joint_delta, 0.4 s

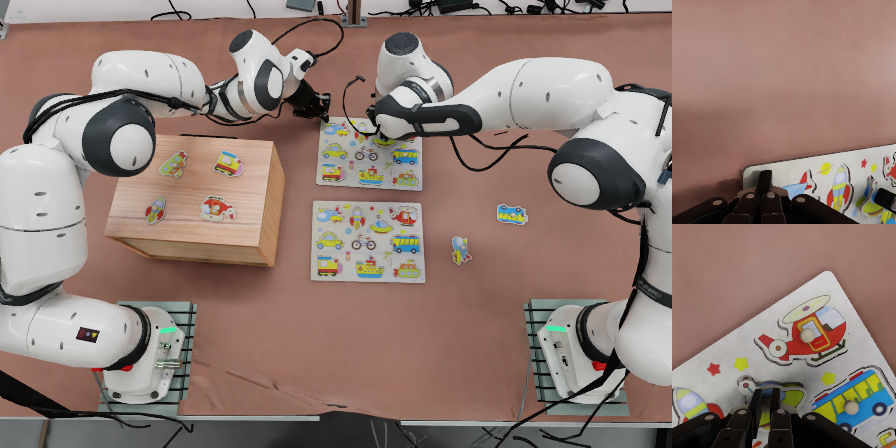R joints 33 46 6 -88 -7 133 80, 548 -84 27, -1 -1 -100, -62 -78 1, 12. L joints -11 53 -23 -90 -20 151 -6, 615 88 20, -1 -51 -86, -1 -86 51, 0. Camera -52 39 1041, 31 2 -95, 0 -100 -2

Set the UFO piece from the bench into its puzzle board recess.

R501510499502498517500488 L493517506509505505500499
